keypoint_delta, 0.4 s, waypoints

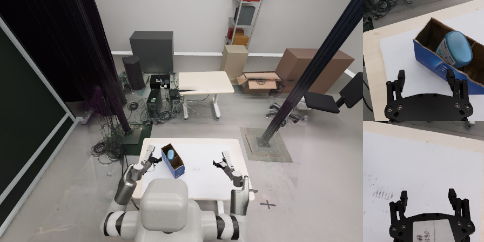R 296 1057 563, -21 58 79, 97 -1 26, 70. L -186 1007 571, 27 59 76, 94 0 -34, 70. Camera 1249, 0 73 68, 100 -1 0

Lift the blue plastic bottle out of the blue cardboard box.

L580496495506500495508503499
